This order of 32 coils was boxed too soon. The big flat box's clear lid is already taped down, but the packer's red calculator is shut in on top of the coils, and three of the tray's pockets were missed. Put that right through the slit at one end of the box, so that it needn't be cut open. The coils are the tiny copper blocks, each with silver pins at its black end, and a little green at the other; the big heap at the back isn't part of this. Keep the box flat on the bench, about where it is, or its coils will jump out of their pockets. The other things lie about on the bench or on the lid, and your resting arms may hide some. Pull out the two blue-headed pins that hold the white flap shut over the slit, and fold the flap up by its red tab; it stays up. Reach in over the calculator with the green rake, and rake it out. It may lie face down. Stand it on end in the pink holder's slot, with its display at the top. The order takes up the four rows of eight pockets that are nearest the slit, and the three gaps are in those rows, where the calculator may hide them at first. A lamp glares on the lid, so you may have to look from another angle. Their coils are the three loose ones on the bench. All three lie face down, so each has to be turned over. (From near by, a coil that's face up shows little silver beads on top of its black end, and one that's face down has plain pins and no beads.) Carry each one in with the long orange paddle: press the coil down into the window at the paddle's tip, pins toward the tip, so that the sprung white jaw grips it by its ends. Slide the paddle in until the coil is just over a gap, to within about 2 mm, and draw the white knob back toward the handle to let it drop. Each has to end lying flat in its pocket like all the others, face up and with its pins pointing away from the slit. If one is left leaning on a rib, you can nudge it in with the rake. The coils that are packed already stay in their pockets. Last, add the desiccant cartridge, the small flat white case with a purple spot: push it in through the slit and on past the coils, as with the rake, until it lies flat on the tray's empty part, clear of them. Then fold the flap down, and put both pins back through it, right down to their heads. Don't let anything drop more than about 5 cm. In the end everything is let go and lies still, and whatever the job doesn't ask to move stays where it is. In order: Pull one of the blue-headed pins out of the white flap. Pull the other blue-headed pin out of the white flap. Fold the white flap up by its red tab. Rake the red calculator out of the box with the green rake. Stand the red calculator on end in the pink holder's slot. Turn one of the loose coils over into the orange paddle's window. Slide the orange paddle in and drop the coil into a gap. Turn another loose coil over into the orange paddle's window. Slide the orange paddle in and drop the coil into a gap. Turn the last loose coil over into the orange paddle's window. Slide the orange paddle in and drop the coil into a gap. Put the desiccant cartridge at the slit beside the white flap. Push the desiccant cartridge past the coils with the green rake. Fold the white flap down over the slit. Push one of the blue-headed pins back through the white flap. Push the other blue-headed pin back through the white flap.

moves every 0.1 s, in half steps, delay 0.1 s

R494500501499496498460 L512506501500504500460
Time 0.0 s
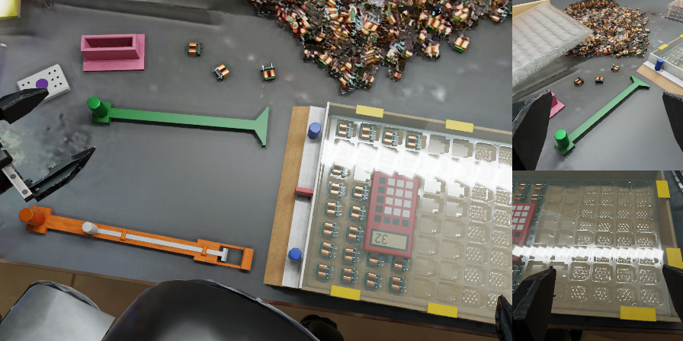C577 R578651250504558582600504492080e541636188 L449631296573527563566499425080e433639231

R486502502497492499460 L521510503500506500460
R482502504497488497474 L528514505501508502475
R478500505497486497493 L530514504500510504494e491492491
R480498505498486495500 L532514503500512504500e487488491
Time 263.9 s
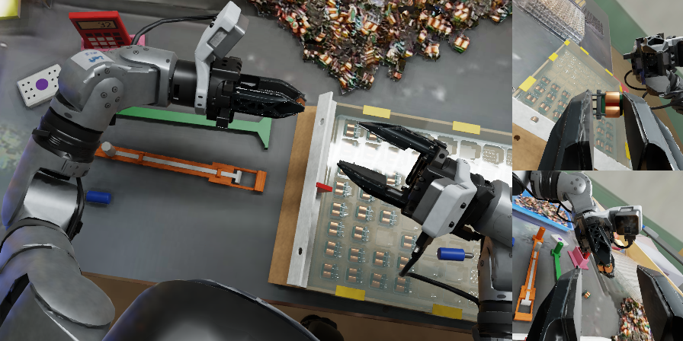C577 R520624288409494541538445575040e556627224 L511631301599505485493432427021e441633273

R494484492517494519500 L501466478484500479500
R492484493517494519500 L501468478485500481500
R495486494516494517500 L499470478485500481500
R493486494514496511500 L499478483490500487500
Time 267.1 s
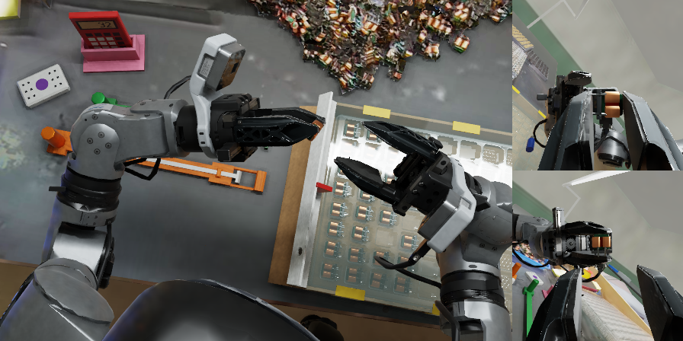C577 R520618287412465532548438562040e550629232 L514614289593465492467423446021e448643261

R491500495
R494498496
R497498497
hold
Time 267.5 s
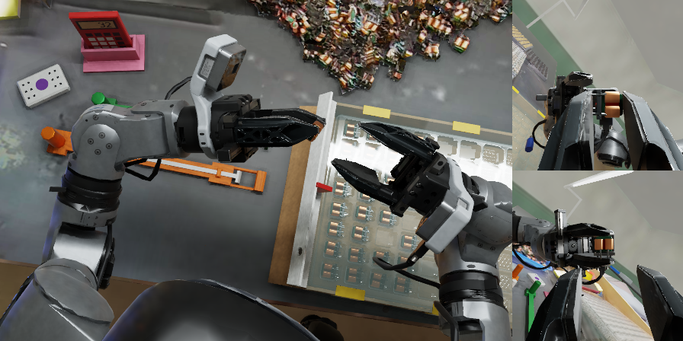C577 R519618286412465531547438563040e550629232 L514614289593465492466422447021e448643260

hold
hold
hold
R486496502500500500492
R476492504500502500492
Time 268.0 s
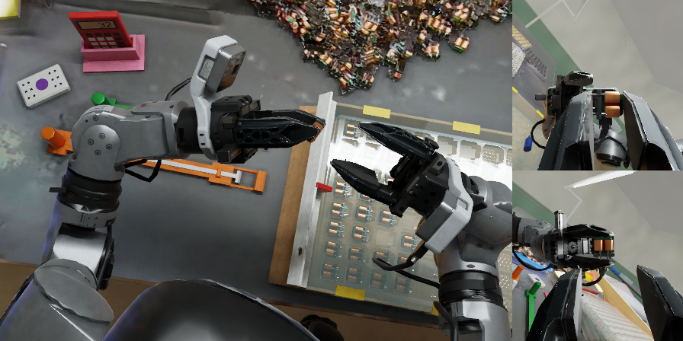C577 R519618286412464531548438563039e550629232 L514614289593465491466422447021e448643260

R469494503
R475498503
R479500503
R482500504
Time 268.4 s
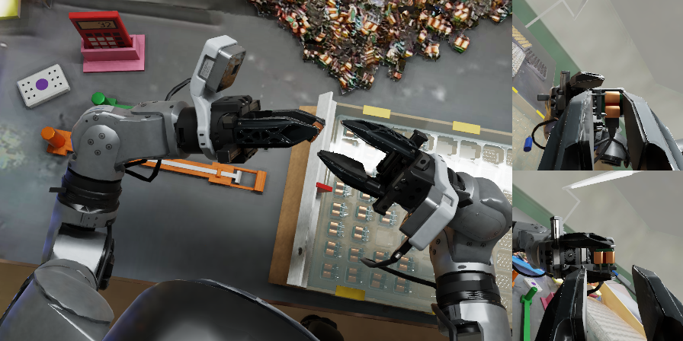C577 R514616287412464532548438562033e550629231 L514614289593465492466422447021e448643260

R482498504
R482498504
R483498506
R488498503
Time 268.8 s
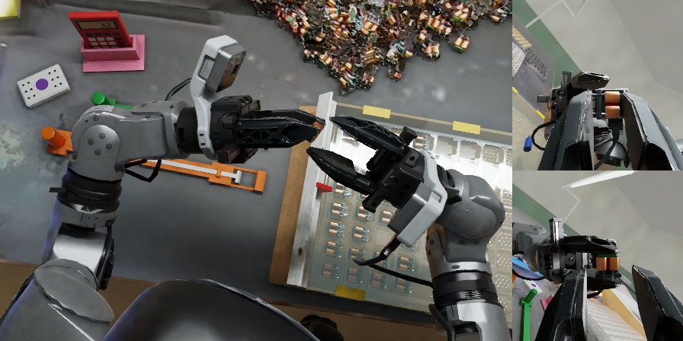C577 R512615288412464532548438562033e550629231 L514614289593465492466422447021e448643260

R492498501
R494498501
hold
hold
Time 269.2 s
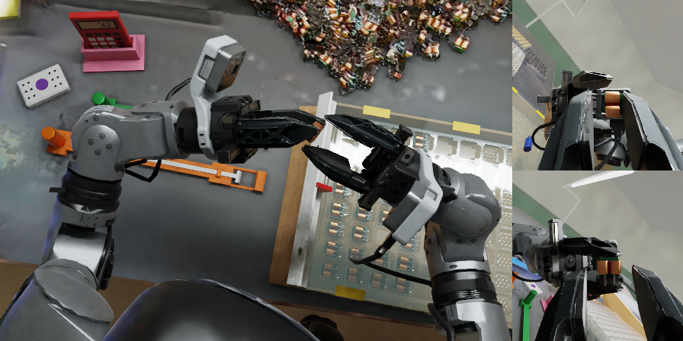C577 R511615288412464532548438562033e550629231 L514614289593465492466422447021e448643260

hold
hold
hold
hold
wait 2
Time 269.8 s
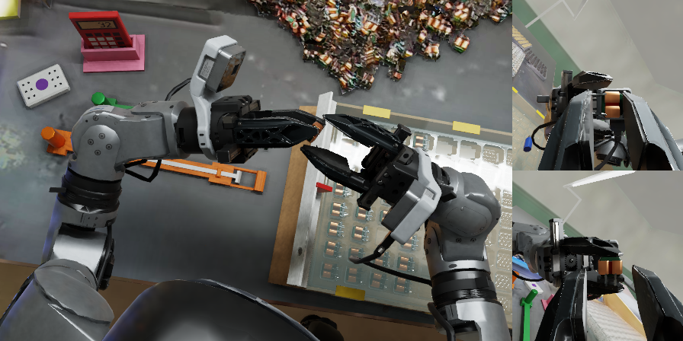C577 R511615288412465532547438562033e550629232 L514614289593465492466422447021e448643260

R500500500500500500477
R500500500500500500477
R500500500500500500487
R499502498500500500492
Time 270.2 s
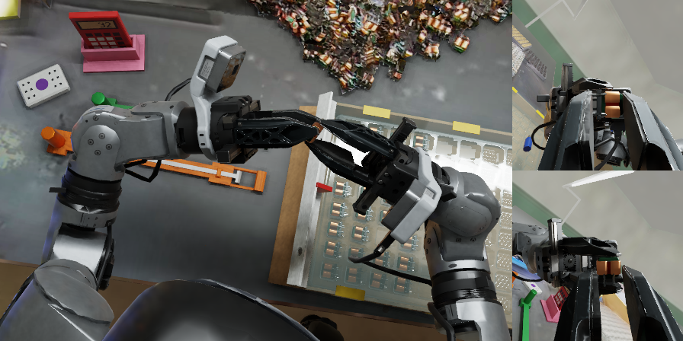C577 R511615288412465532548438562018e550629232 L514614289593465491466422447021e448643260

R499502498500500500492
R499500498500500500492
hold
hold
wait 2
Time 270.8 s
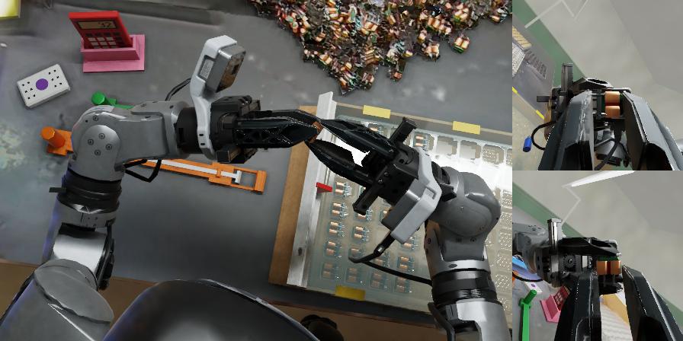C577 R511615288412465532548438562018e550629232 L514614289593465491466422447021e448643260

L500500500501500502522
L500500500501498502522
L500500500500500500513
hold
